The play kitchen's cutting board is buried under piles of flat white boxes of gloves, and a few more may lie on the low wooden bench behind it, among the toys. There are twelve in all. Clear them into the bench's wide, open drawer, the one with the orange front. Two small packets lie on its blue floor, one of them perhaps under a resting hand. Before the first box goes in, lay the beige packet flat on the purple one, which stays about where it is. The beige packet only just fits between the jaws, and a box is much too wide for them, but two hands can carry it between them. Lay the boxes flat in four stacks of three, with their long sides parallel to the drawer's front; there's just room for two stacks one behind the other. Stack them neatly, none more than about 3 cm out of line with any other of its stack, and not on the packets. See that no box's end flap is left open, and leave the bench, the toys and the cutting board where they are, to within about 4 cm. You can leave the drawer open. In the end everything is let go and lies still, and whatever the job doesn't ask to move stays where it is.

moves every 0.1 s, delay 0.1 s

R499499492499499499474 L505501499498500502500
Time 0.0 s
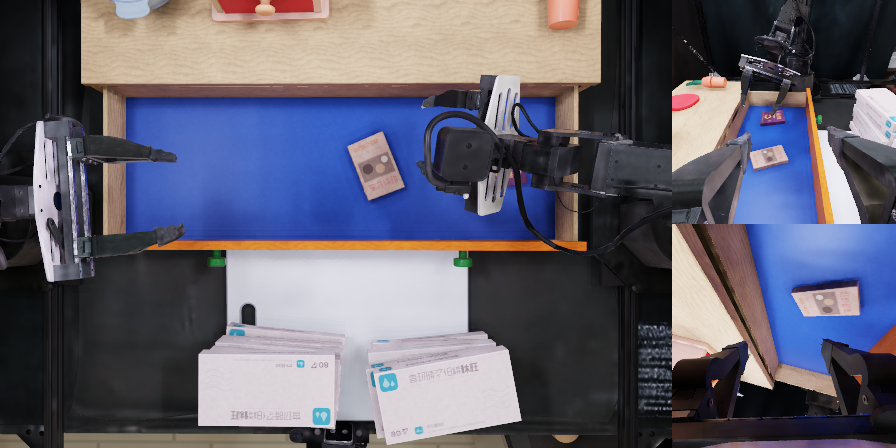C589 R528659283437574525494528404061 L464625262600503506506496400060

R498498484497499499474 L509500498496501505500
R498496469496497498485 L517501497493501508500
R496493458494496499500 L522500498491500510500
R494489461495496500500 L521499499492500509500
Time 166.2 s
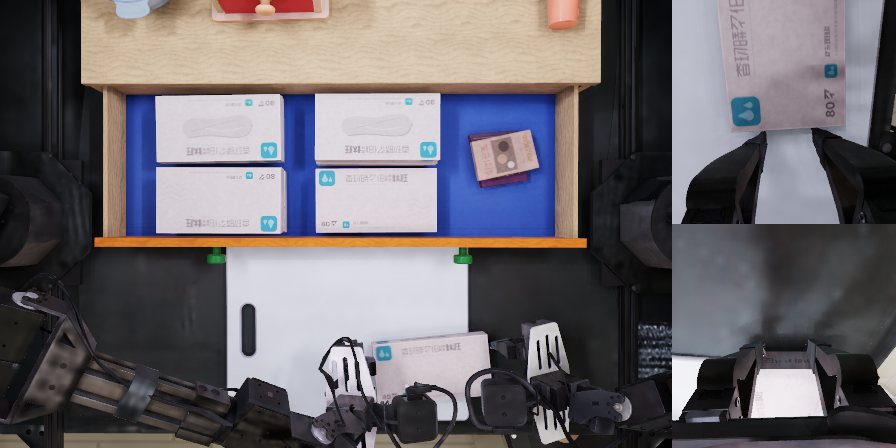C589 R560688204466594498509501400035 L514686198535594502508500400035

R489496498498500503500 L513502513501498498500
R489494499498501503500 L513499512500497498500
R489492500498501502500 L513496512500497498500
R490488500498502502500 L513491511500497497500
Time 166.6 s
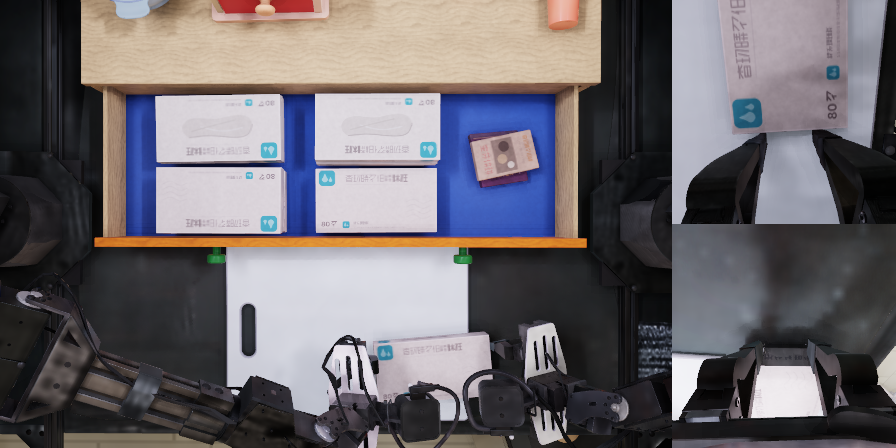C589 R559688203466594497510501401034 L514686199535594503507500400035

R490484500498504502500 L513487510500497497500
R488475503497505503500 L513478513499497497500
R486466505496505504500 L513468516499497496500
R482459516497505504500 L508462529499497496500
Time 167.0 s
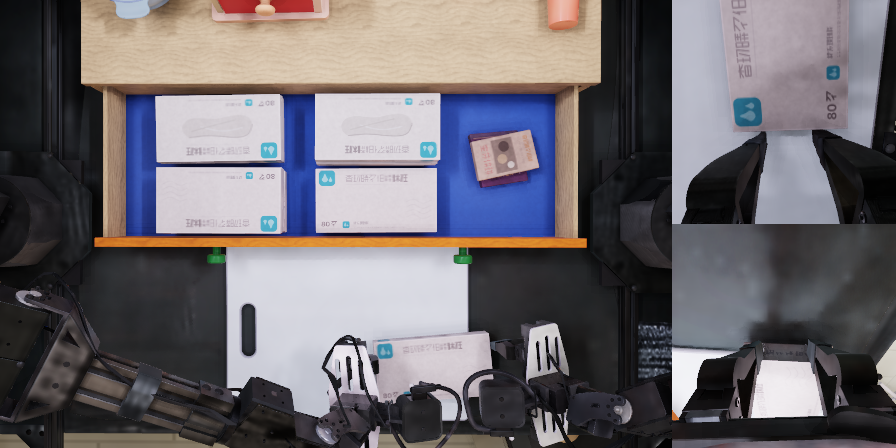C589 R559685204466594499508501400034 L514684200534594504508501400035

R478456526497505504500 L502460540499497497500
R474456535497506504500 L498462551500497497500
R473458539497506504500 L497465556500497497500
R473459540497506504500 L497467556500497497500
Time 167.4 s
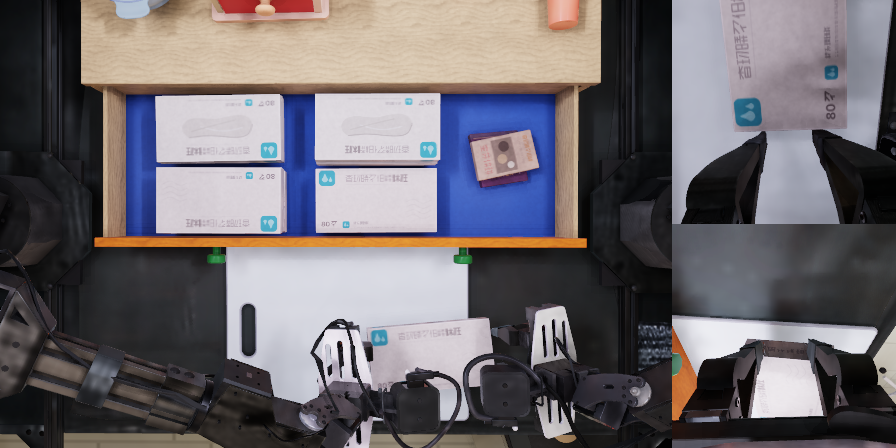C589 R555674213466594499507502400034 L510673208534594503506501400035

R473458540497506505500 L497467555499497497500
R474462540497506505500 L497471553499497497500
R473465539497506506500 L498475551499498496500
R476472530497505506500 L501482542500497496500
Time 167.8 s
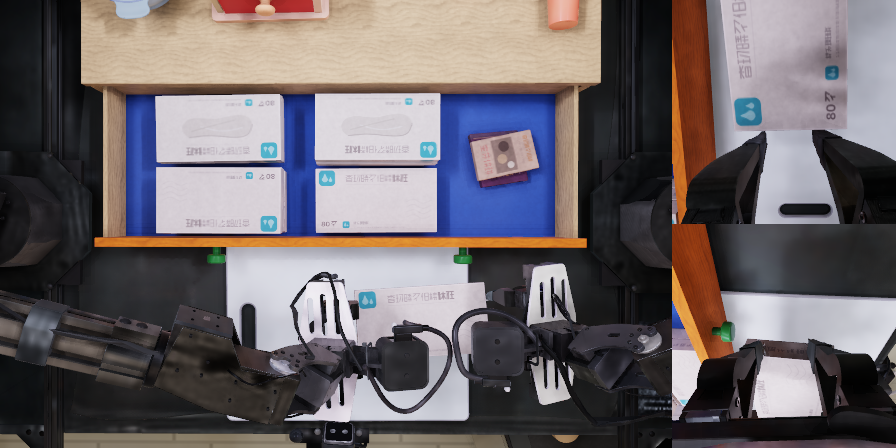C589 R551664226467594500504501400034 L506663223534594502505501400035

R476476531497505506500 L501486541500498496500
R474478535497505507500 L499488542499498495500
R476480530498505507500 L502491538499498495500
R475483531498505507500 L501494537499498495500
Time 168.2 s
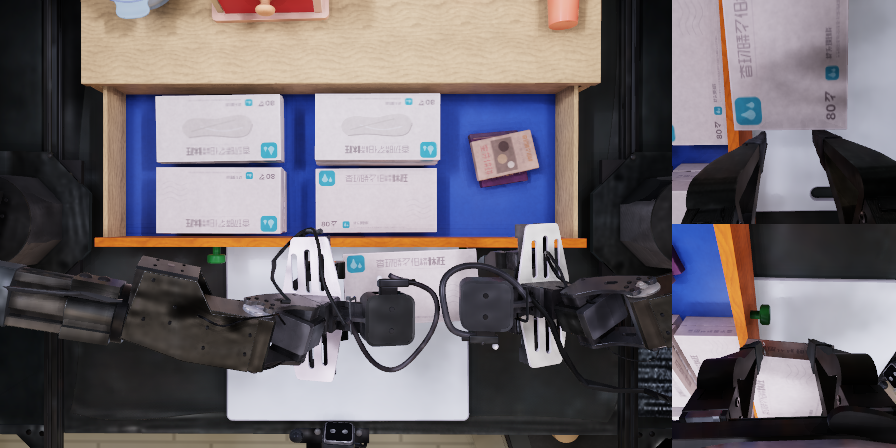C589 R547661237467594500502500400034 L502659235534594502503501400035

R472485534498503507500 L499496538499499495500
R474487530498503507500 L500496533499498496500
R474488531498504507500 L499497535498498496500
R473488530499503506500 L498497532498499496500
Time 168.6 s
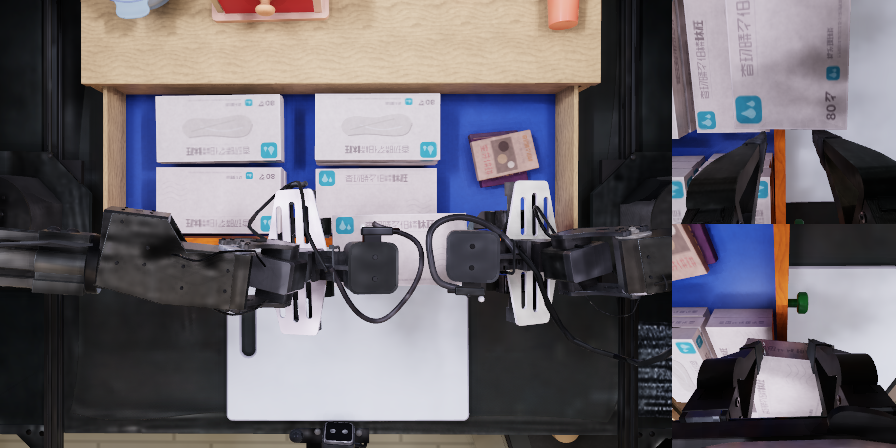C589 R544660247467594500500500400034 L499659245534594502503501400035

R475488528499503506500 L499498529499499496500
R477490525499503506500 L501501525499499496500
R478492520499501506500 L502503520499500496500
R479493518500501506500 L503504517499501496500
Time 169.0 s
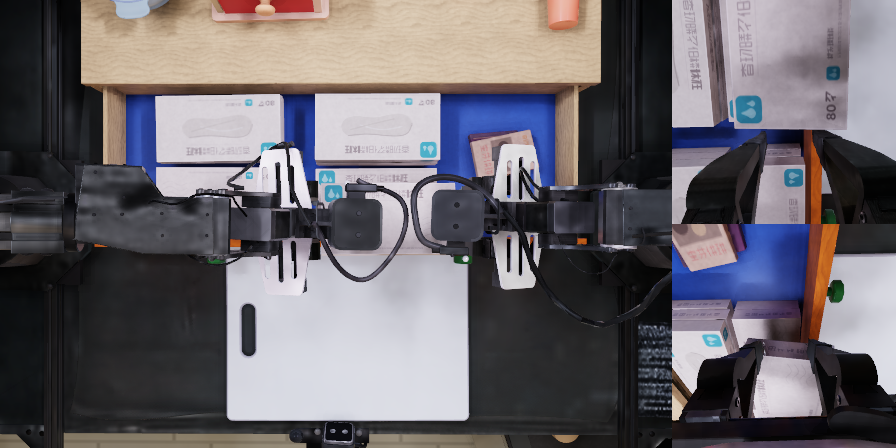C589 R540660257467594500499500400034 L495659256535594501502500400035

R481493515500501506500 L503504514499501497500
R482493511500501506500 L504503510
R485494506500500506500 L506504504
R487495502500500506500 L507506500500500498500
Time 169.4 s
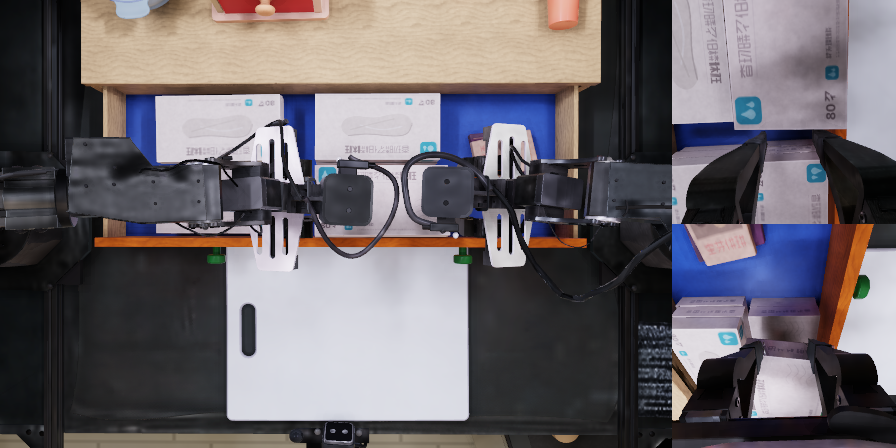C589 R538661262467594501499501400034 L493660261535594500500500400035

R489498500500500505500 L508507499
R491500499499499504500 L509508498
R493502499499499503500 L509509498
R493501499500500503500 L510508498
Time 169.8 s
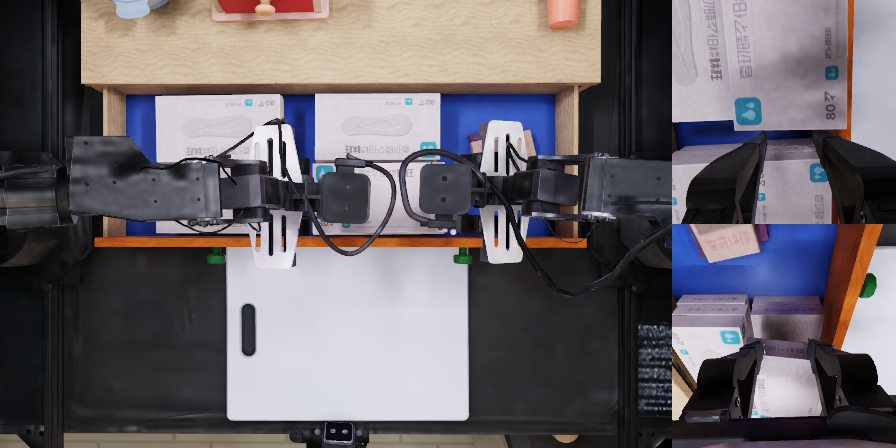C589 R537662263466594501500501400034 L492661262535594500500500400035

R493499498500500504500 L509507498
R492497498500500504500 L509505497
R492496497499500504500 L509505497
R492496497499500504500 L509505498
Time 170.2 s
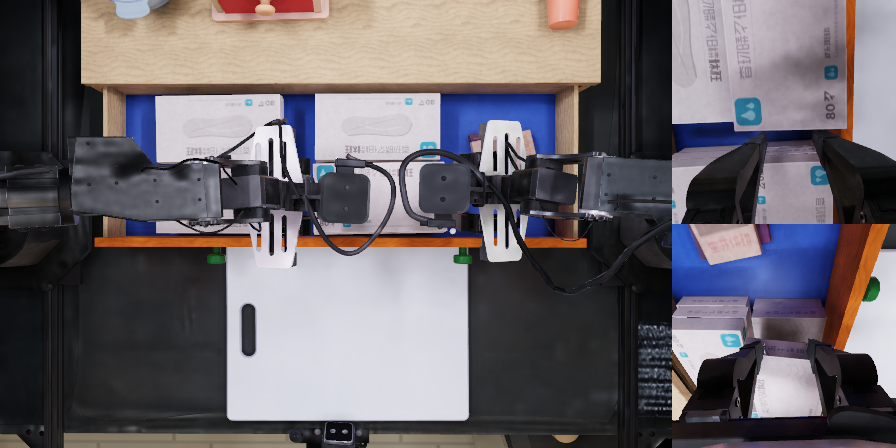C589 R537663263466594501500501400034 L493662262535594500500501400035

R492496497499500504500 L509505497
R492496497499500504500 L509505498
R492496497499500504500 L509505498
R492496497499500504500 L509505498
R492496497499500504500 L509505497
R493496498500500504500 L509504497
R492496497499500504500 L509505497
R492496498499500504500 L509504498
R492496498500500504500 L509504498
R493506498500501504500 L508515498
R493517498500501504500 L508526498499501499500
R493522497499501503500 L508531499
R493522497499501503500 L507532499
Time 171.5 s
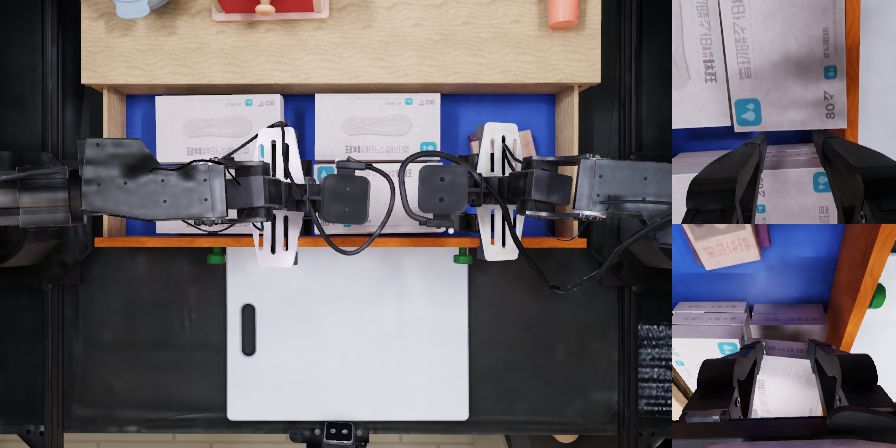C589 R537667264466594501500501400034 L493666262535594500498501400035

R492514497499501503500 L507523498
R493507497499500504500 L506516499
R500505497499501501500 L501513499499499500500
R506507498499501499500 L494515500500499503500
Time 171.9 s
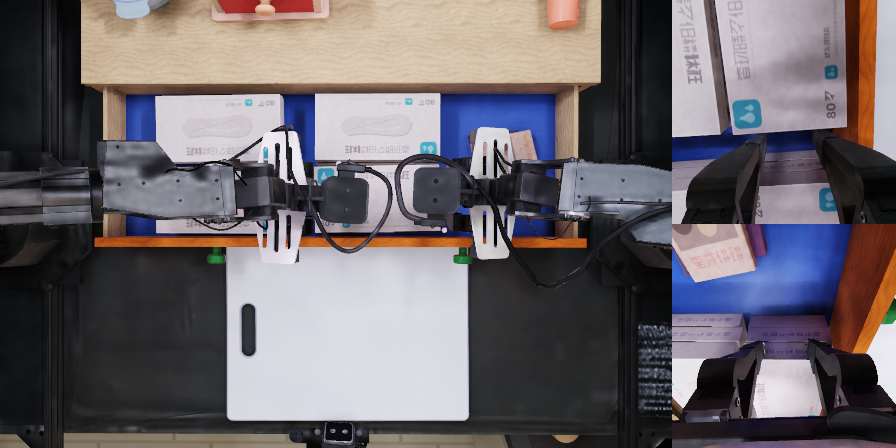C589 R537673263466594501499501400034 L492672262534594500498500400035

R512504499 L490510500
R517501499 L485506500
R510486498500499500500 L490492497499500501500
R500473497501497502500 L496482495
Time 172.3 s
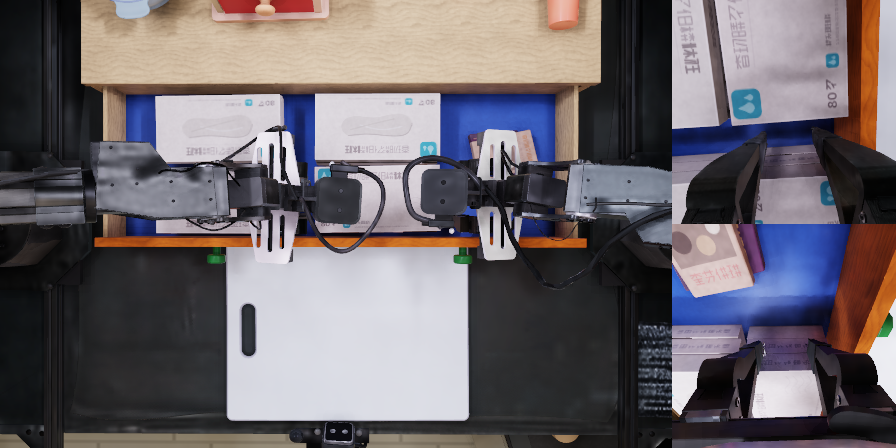C589 R541674263468595500499500400034 L490672262534594500497501400035

R496464487501497502500 L493473486
R494457478501497503500 L489467475500500501500
R495465468501498502500 L485474465
R495475464 L483484460
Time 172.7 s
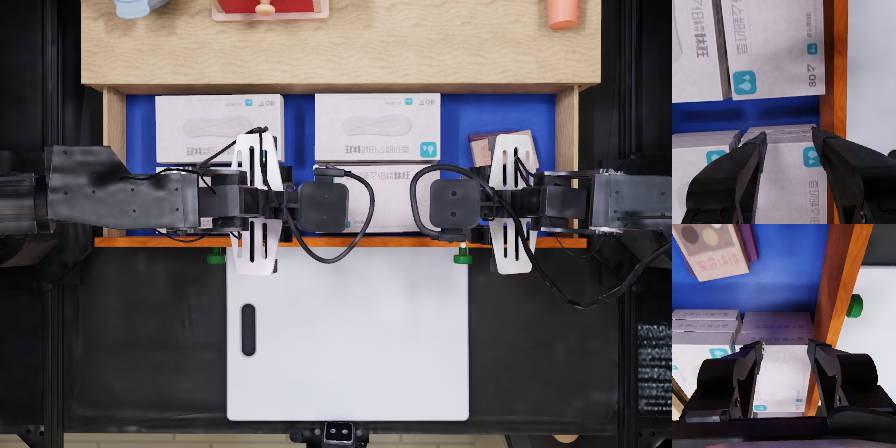C589 R541663259468595501500501400034 L486661258534594500499501400035

R496482465 L482493463
R496484464500500502500 L480498463500500502500
R495484464 L479499463
R495486464499501502500 L480500463500499503500
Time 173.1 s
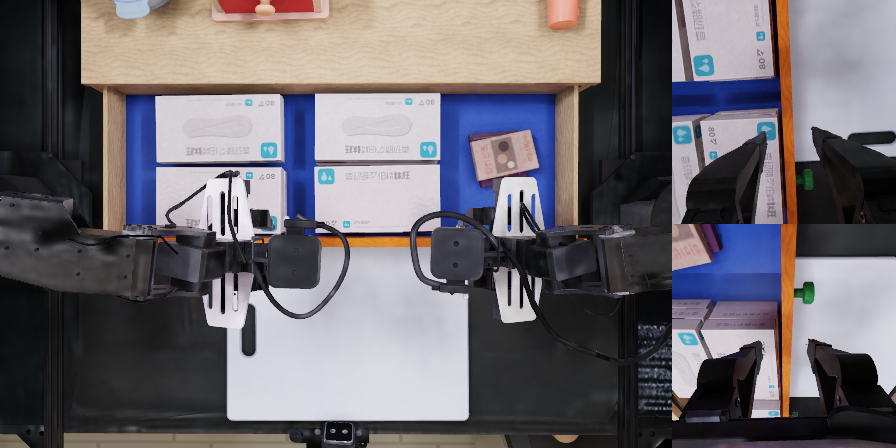C589 R540658247468595502499502400034 L481655246536593500499501400035

R496487463 L480500463
R496488463 L479501463
R496488463 L479501464500502503500
R496489465 L481502466501502502500
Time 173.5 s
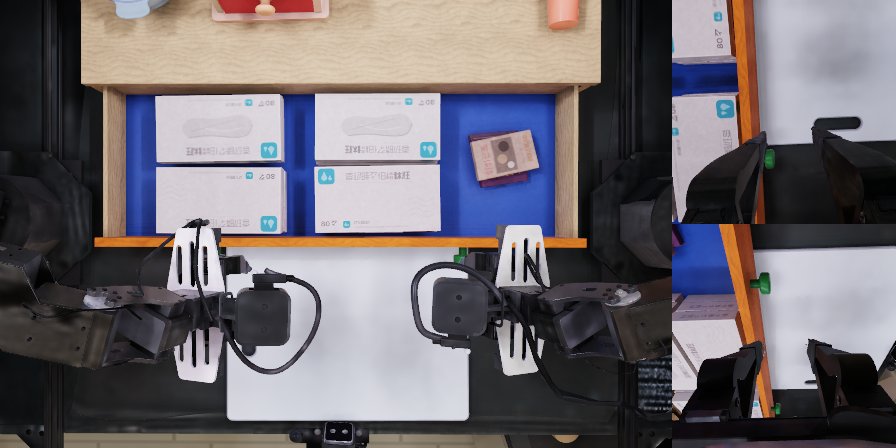C589 R539654234467594501498501400034 L474651234536593500500500400035

R497490469 L483503471
R497492474 L485504474501501503500
R497492479 L488505479501500503500
R497493483 L492505483
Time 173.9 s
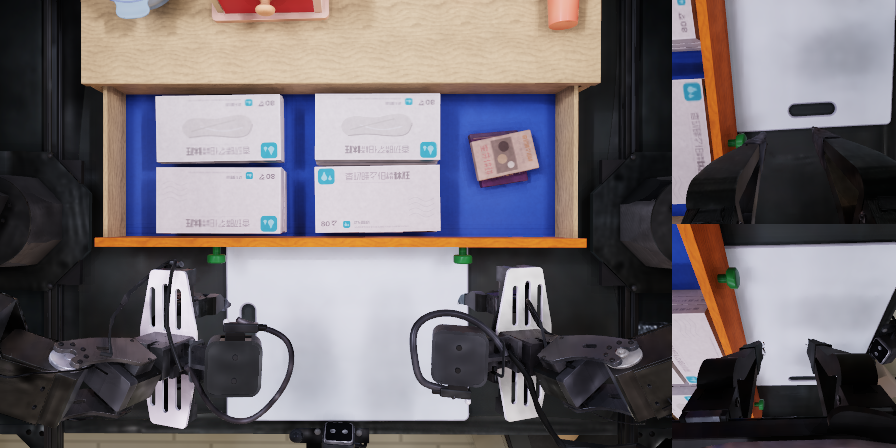C589 R539652225467594501498501400034 L469649224536593499499500400035

R498494485 L494504485
R498495487 L495504487
R498495488 L496503488
R498495489 L497503488
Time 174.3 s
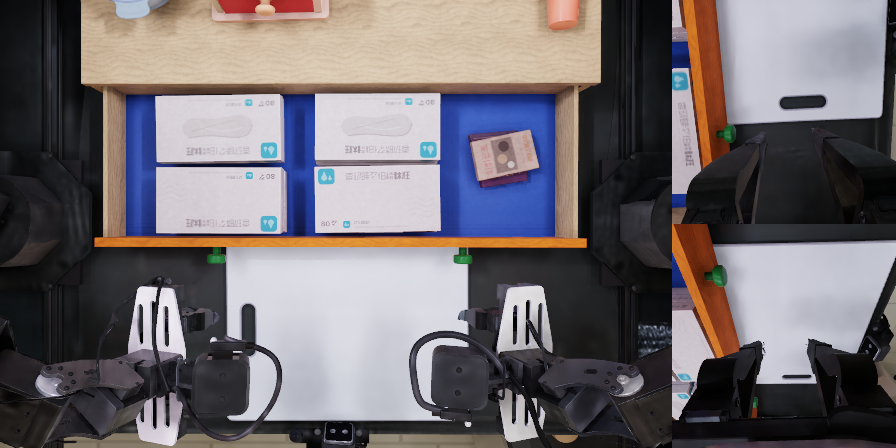C589 R539651221467594502498501400034 L466649221535594500500500400035

R498496489 L497503488
R498495489 L498503488
R498496491 L499504490
R498496494 L500504493
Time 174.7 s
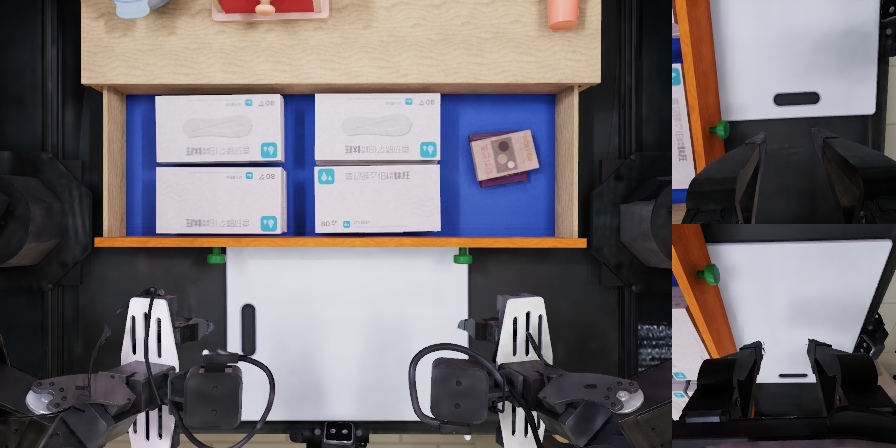C589 R538650218467594502498501400034 L465648218535594500500500400035

R499497495 L501505494
R499497496 L501505495
R499497496 L501506495
R499497497 L501506495
R499498497 L502505496
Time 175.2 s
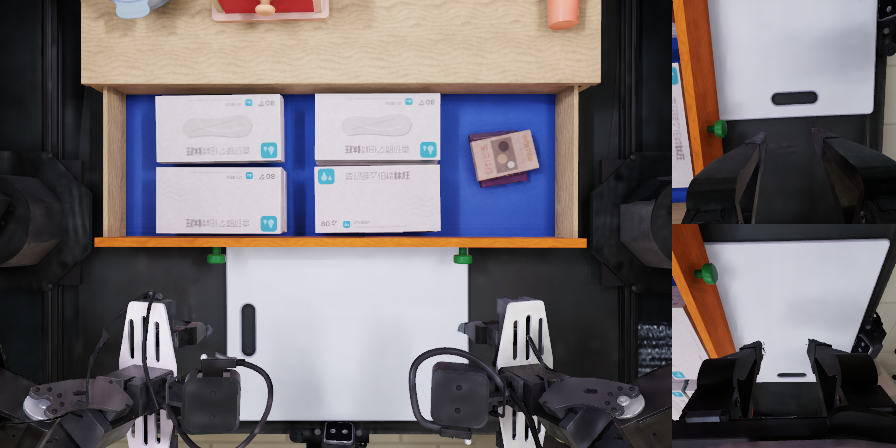C589 R538650218467594502498501400034 L464648217535594500500500400035

R499498498 L501504498
L501502499
hold
hold
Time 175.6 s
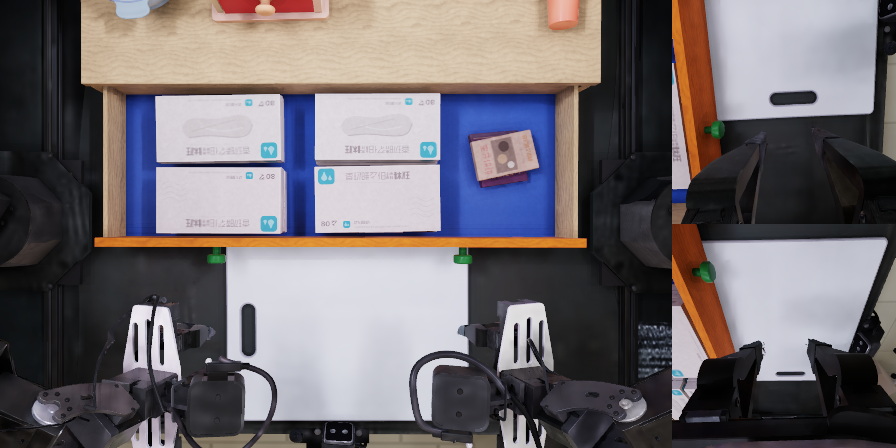C589 R538650217467594501499501400034 L465649217534594500500501400035

hold
hold
hold
hold
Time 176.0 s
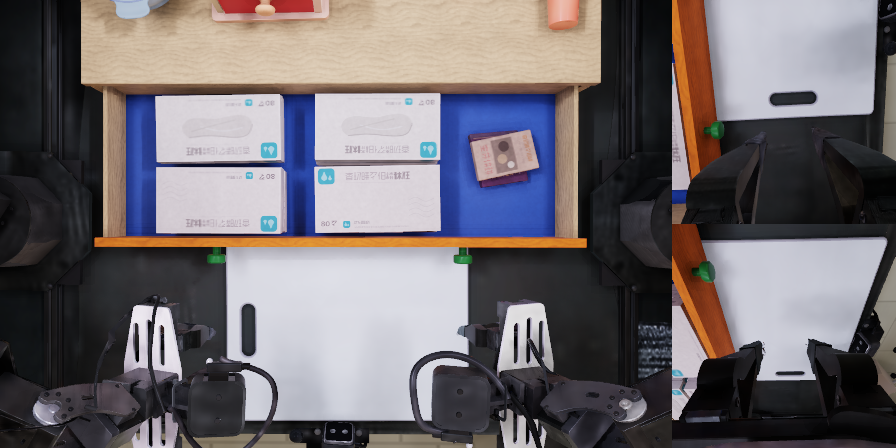C589 R538650217466594501499501400034 L465649217534594500500501400035

hold
hold
hold
hold
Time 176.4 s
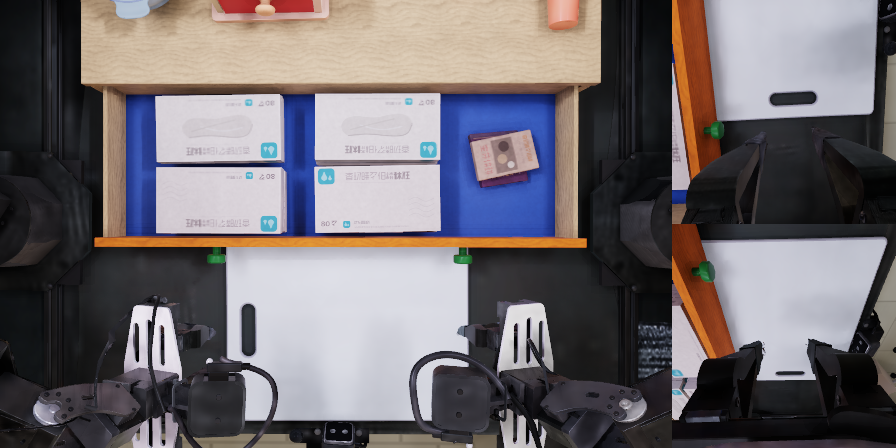C589 R538650217466594501499501400034 L465649217534594500500501400035

hold
hold
hold
hold
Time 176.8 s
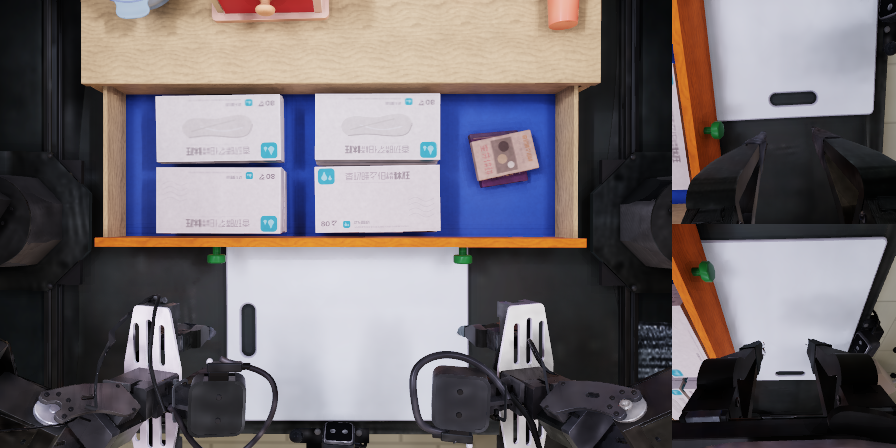C589 R538650217466594501499501400034 L465649217534594500500501400035

done
